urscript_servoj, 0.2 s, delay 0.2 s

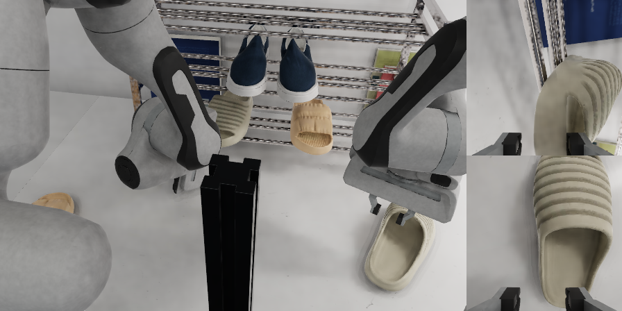R joints 13 2 1 -157 13 151 72, 354 -208 111, -16 7 -99, -41 -91 0, 36. L joints -3 28 -5 -137 -159 126 133, 548 180 83, 84 -41 -36, 31 -17 93, 36. Camera -225 4 704, 76 12 -64, 16 -99 0
servoj([0.2302, 0.0433, 0.0090, -2.7388, 0.2212, 2.6330, 1.2521]) # right
rq_move(137) # right
servoj([-0.0529, 0.4931, -0.0820, -2.3844, -2.7730, 2.2004, 2.3148]) # left
rq_move(138) # left

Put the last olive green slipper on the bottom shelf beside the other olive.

rq_move(136) # right
servoj([-0.0006, 0.3751, -0.1061, -2.5065, -2.7469, 2.1895, 2.3103]) # left
rq_move(134) # left
